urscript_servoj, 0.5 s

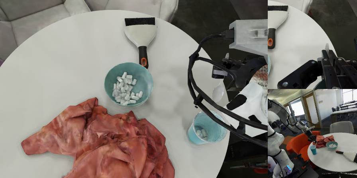R joints -46 -10 54 -153 -52 126 -48, 385 -107 243, 0 -74 -67, -100 -5 5, 8. Camera 599 162 606, 3 -45 -89, -100 -7 0
servoj([-0.8108, -0.1676, 0.9491, -2.6659, -0.9150, 2.1973, -0.8396])
rq_move(232)

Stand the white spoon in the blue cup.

servoj([-0.7209, 0.1417, 1.1583, -2.4920, -1.0130, 1.6981, -0.5017])
rq_move(254)
